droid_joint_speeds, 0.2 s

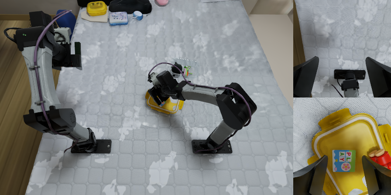R joints 44 96 54 -12 0 -2, 276 -43 46, 42 41 -81, 72 -69 2, 64. L joints 12 88 112 -88 4 10, 279 363 313, 46 2 -89, 2 -100 -1, 87. Camera -169 36 889, 46 -1 -89, 0 -100 1

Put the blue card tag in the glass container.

[0.00, 0.05, -0.04, 0.07, 0.00, 0.00, 0.26, 0.00, 0.00, 0.00, 0.00, 0.00, 0.00, 0.00]
